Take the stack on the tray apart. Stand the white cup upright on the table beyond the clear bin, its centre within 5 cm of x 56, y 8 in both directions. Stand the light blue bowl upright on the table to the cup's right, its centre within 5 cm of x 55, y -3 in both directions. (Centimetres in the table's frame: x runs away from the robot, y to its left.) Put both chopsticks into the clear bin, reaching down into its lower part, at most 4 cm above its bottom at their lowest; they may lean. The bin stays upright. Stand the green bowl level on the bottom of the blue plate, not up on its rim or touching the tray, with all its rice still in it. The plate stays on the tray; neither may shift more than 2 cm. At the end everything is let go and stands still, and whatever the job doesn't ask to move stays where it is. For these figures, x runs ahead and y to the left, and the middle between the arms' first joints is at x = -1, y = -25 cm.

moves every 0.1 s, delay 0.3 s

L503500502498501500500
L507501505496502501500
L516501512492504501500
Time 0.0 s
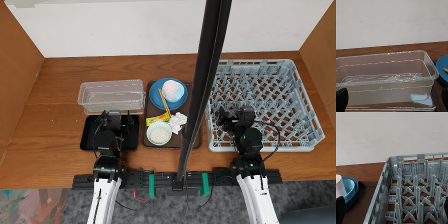C560 R556680360490505599599512509093 L436683356493511599599511506092

L523495517490505502500
L527490522487506502500
L529484526487506502500
L521481521493504500500
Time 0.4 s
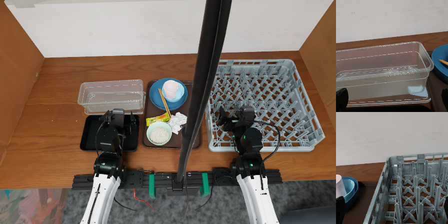C560 R556680360490505599599512509093 L440688359497521598599513500092

L523481522493504500500
L528482525491506500500
L524482522493505500500
L527485523492506500500
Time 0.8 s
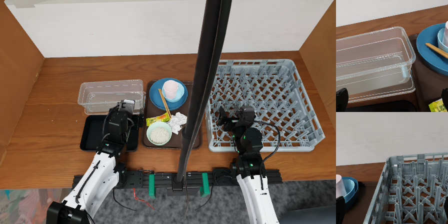C560 R556680360490505599599512509093 L448690365504540591598515489092

L532487524489507500500
L529482523493507499500
L531486524492507498500
L534487525489508498500
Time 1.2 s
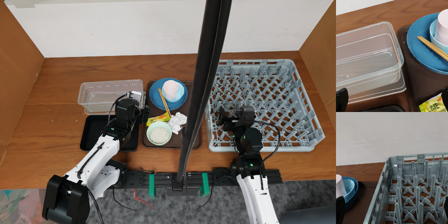C560 R556680360490505599599512509093 L455691371507555583597516482092

L532486524492508498500
L534487525492508498500
L537490526490509498500
L535490525491508498500
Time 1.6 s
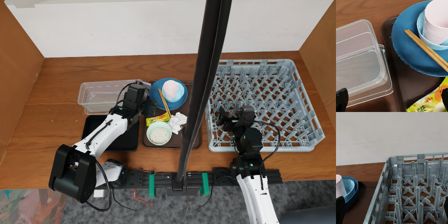C560 R556680360490505599599512509093 L463692378511569572595514473092

L536492525491508498500
L536492525491508498500
L536493527492508498500
L528493519496507497500
